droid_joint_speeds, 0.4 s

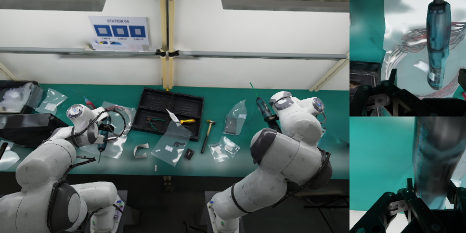R joints 23 2 -60 -133 30 141 -73, 465 -629 195, 31 11 -95, -22 97 4, 48. L joints 7 -28 0 -166 -5 150 15, 384 373 179, 21 -2 -98, 9 100 0, 88. Camera -99 -24 1189, 50 -2 -87, 0 -100 2

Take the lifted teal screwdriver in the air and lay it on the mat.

[-0.39, 0.46, 0.26, 0.19, 0.51, 0.03, -0.12, 0.91, 0.15, 0.11, 0.07, 0.04, 0.05, 0.06, -0.04, 0.00]
